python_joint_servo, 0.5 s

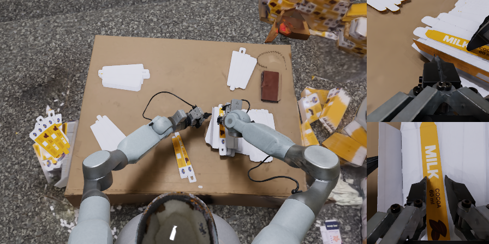R joints 12 51 -75 77 128 -19 39, 591 -196 43, 37 6 -93, -8 -99 -10, 20. L joints 10 -78 53 -45 -50 -4 19, 621 -138 45, 43 -77 -47, -88 -48 0, 0. Camera 70 0 1389, 35 0 -94, 3 -100 1
right.servo_j([0.209, 0.898, -1.310, 1.344, 2.236, -0.338, 0.675])
right.gripper.move(0.020)
left.servo_j([0.173, -1.355, 0.926, -0.791, -0.880, -0.071, 0.340])
left.gripper.move(0.000)

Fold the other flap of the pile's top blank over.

right.servo_j([0.207, 0.898, -1.313, 1.342, 2.240, -0.344, 0.676])
left.servo_j([0.168, -1.363, 0.922, -0.806, -0.885, -0.051, 0.321])
